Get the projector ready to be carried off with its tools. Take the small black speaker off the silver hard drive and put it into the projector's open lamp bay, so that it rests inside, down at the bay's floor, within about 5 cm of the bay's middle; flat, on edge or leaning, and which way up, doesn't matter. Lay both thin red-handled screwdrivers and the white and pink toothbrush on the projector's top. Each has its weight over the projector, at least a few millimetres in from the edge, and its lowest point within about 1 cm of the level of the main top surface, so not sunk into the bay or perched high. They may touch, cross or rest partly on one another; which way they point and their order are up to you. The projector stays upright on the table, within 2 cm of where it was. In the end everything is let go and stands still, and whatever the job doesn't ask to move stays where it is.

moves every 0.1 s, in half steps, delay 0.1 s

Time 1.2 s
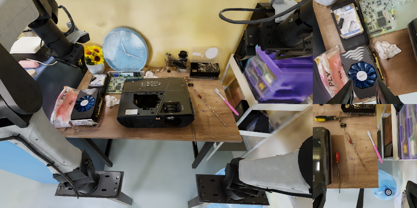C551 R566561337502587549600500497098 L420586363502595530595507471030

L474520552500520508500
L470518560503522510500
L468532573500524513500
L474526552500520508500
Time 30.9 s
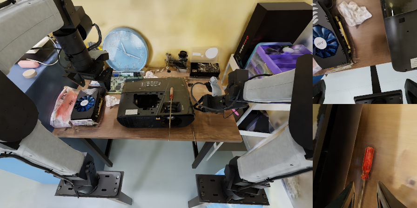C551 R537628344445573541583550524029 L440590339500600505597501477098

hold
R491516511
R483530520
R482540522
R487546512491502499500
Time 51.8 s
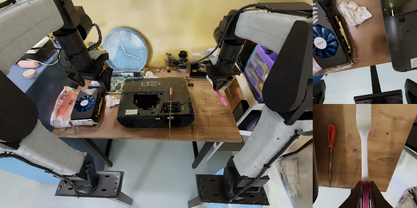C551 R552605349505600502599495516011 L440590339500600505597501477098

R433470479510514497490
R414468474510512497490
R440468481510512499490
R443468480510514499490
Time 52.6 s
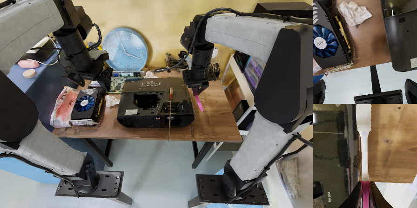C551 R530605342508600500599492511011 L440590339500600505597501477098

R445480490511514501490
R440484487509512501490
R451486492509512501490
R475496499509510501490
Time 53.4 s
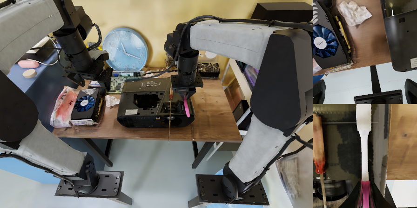C551 R521608339508600501600492504011 L440590339500600505597501477098

R498502507
R500502506
R502502508
R502502508
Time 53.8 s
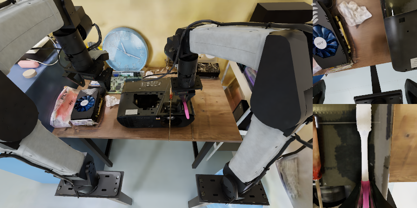C551 R521610339508600501600492503011 L440590339500600505597501477098

R502502506
R502502506
R502502506
R502502506
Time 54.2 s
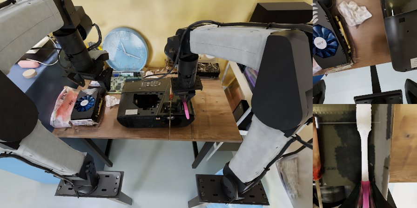C551 R521610339507600502600493503011 L440590339500600505597501477098

R502502506
R502502506
R502502506
R502502506
R502502506
R502502506
R502502506
R502502506
R502502506
R502502506504500499514
R502502506504500499511
R502500506504500499508
hold
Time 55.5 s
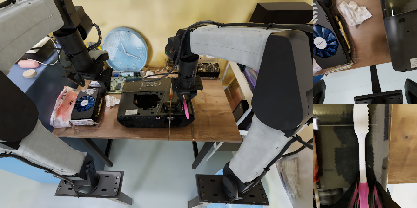C551 R522610339508600503600492503022 L440590339500600505597501477098

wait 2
R499480503
R499462503
R499428504
R496396514505500503500
R507404529520500517508
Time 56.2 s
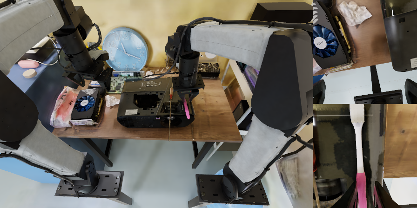C551 R523606337510600499599490503022 L440590339500600505597501477098

R519432534528498529508
R536456527530496537500
R540464513532492542500
R538472509533488544500
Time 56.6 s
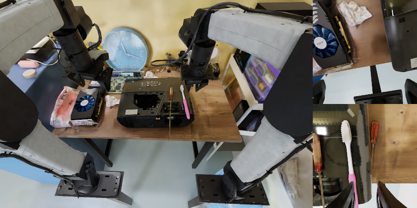C551 R528600344499599512600501499029 L440590339500600505597501477098

R533476506531486545500
R527480506531484545500
R519482507533482544500
R511486507533482546500
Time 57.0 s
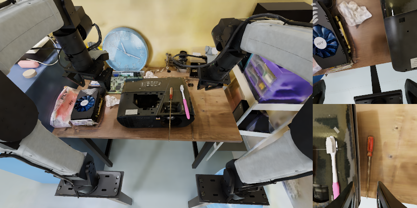C551 R538601347479594527598521501029 L440590339500600505597501477098

R504486505535482546500
R497508505528482537500
R493526504522484529500
R489526504515486521500
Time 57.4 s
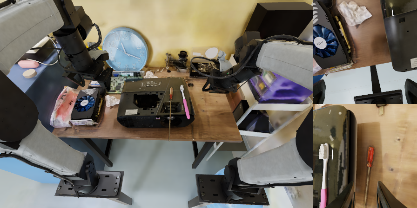C551 R544606349462584539592538507029 L440590339500600505597501477098

R482536502509488514500
R477546501507490510500
R477548499504492507500
R476542497500494506500
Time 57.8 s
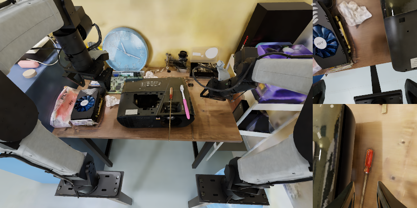C551 R543616349457580542590542512029 L440590339500600505597501477098

R479516500502496506500
R479510500502496506500
R478508505504496505500
R478512505502496506500
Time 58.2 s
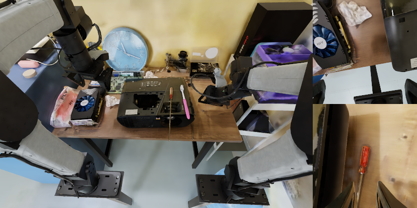C551 R543623349457580542590542513029 L440590339500600505597501477098

R478510503500496506500
R480506502502496506500
R480502504502496506500
R480504502502498506500
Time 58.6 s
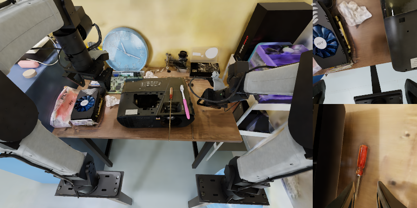C551 R542626348456580542590542513029 L440590339500600505597501477098

R480504504502498506500
R480500504500498506500
R482494503
R483488505501496504500
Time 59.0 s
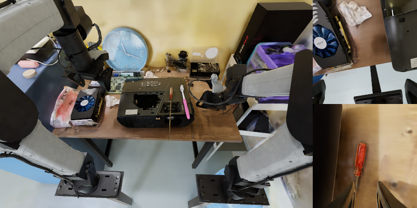C551 R542629348456580541590543513029 L440590339500600505597501477098

R483486507504496505500
R483484507504496505500
R483486507504496505500
R485486507
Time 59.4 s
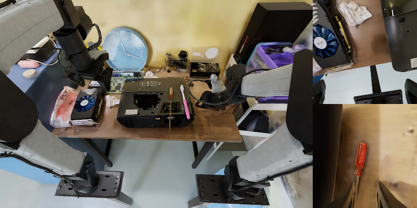C551 R541629348456580541589543513029 L440590339500600505597501477098

R492486507
R496488508
R498488507
R498490507
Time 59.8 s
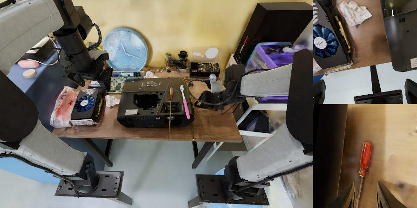C551 R539629348454579540588545514029 L440590339500600505597501477098

R500490508
R500490508
R502490508
R502492506
R501494504
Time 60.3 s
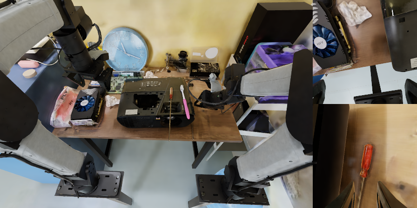C551 R539628349453579541588545514029 L440590339500600505597501477098

R501496502
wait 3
R493514511501504497500
R487530519501506496500
R484544517496506495500
R490560503486508496500
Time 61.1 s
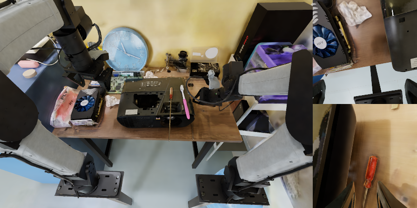C551 R537627353454576546588543518029 L440590339500600505597501477098

R495560497486508496500
R497552497488506495500
R498550494488506495500
R500550492488506495500
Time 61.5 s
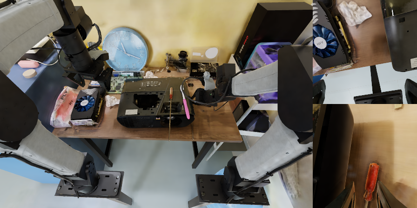C551 R535631355455576546589543516029 L440590339500600505597501477098

R500546492489504497500
R500546492489504497500
R500546492489504497500
R501540491491504497500
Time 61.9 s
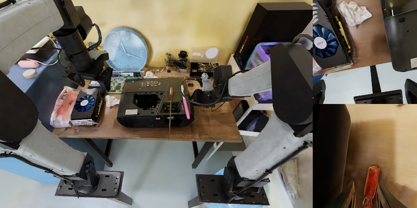C551 R534634356455577545589543515029 L440590339500600505597501477098

R505534488491504497500
R507532487491504497500
R506532486491502497500
R506532486491502497500
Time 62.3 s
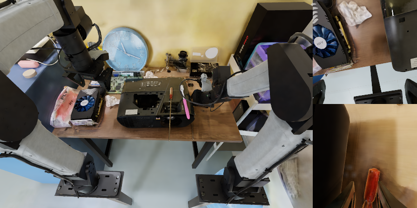C551 R533634357455577545589543515029 L440590339500600505597501477098

R507530487492502496500
R505526488492502496500
R505518488495502497500
R503514489
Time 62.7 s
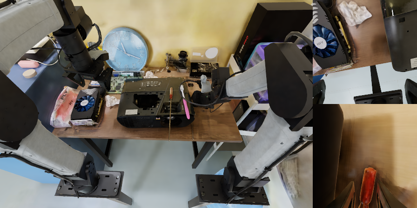C551 R534637357456578544589543513029 L440590339500600505597501477098

R501512489
R500510487
R501510489
R501510489
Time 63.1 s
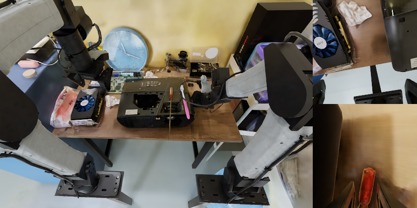C551 R534637357456578545590542513029 L440590339500600505597501477098

R501510489
R501510489
R501510489
R501510489
R501510489
R501510489
R501510489496500499472
R501510489496500499472
R501504496497500499489
R501504497497500499489
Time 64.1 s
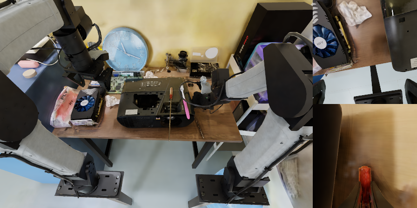C551 R534637356456578544589543513012 L440590339500600505597501477098

R501504497497500499489
R515484495
R527464492
R532422494500500494490
R535384510507500489490
